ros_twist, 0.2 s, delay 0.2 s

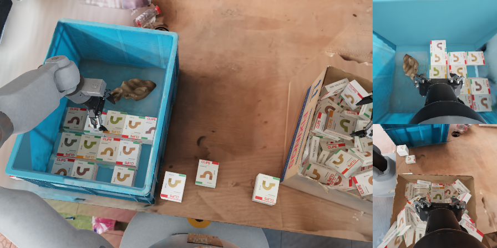R 495 -434 225, 8 33 -94, 97 -23 0, 102. L 470 338 99, -2 -26 -97, -100 6 0, 101. Camera 82 34 1177, 34 4 -94, 11 -99 0

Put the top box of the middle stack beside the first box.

right_twist: {linear: {x: 0.000, y: 0.000, z: 0.000}, angular: {x: 0.00, y: 0.00, z: 0.00}}
right_gripper: {position: 0.102}
left_twist: {linear: {x: 0.000, y: 0.003, z: -0.016}, angular: {x: 0.00, y: 0.00, z: 0.00}}
left_gripper: {position: 0.102}
